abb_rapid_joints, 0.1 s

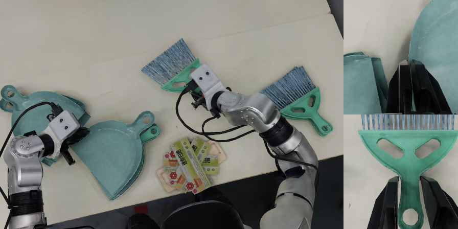R joints -52 -41 23 -2 71 70 -21, 374 -97 60, 59 32 -74, 46 -89 -1, 25. L joints -42 65 -27 20 -29 17 -70, 330 198 74, 27 -67 -69, -92 -38 1, 3. Camera 88 38 937, 26 -6 -96, -23 -97 0
T_ROB_R: MoveAbsJ [-51.6,-40.8,23.2,-2.2,71.3,70.1,-21.0], vmax, fine, tool0;
T_ROB_R: g_MoveTo 24.6;
T_ROB_L: MoveAbsJ [-42.5,65.0,-27.2,20.3,-28.5,16.9,-70.1], vmax, fine, tool0;
T_ROB_L: g_MoveTo 3.0;

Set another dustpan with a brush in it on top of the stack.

T_ROB_R: MoveAbsJ [-53.6,-45.7,29.4,-5.9,65.8,67.1,-6.3], vmax, fine, tool0;
T_ROB_R: g_MoveTo 7.6;
T_ROB_L: MoveAbsJ [-47.4,60.6,-30.6,29.5,-24.0,8.1,-77.4], vmax, fine, tool0;
T_ROB_L: g_MoveTo 0.0;
